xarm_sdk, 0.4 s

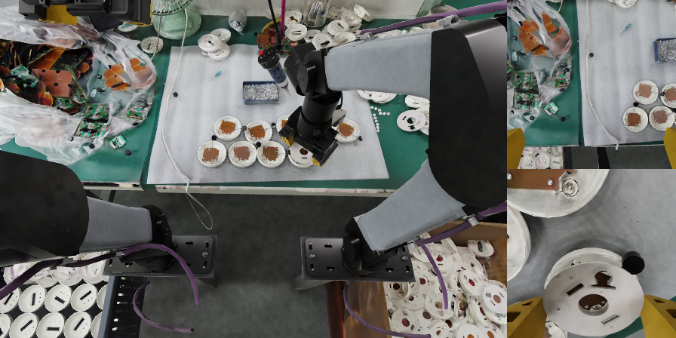R 231 -100 242, 0 0 -100, -64 -77 0, 59. L 279 228 523, 48 -2 -88, -2 -100 1, 93. Camera -85 9 768, 45 1 -89, 2 -100 0
right.set_servo_cartesian([230.7, -100.4, 242.1, -179.9, -0.1, -40.0])
right.set_gripper_position(537)
left.set_servo_cartesian([279.2, 228.3, 522.6, 179.2, -28.5, -0.9])
left.set_gripper_position(850)

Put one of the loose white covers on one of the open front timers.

right.set_servo_cartesian([229.7, -100.4, 239.1, -180.3, 0.1, -40.2])
right.set_gripper_position(418)
left.set_servo_cartesian([279.2, 228.2, 522.6, 179.2, -28.5, -1.0])
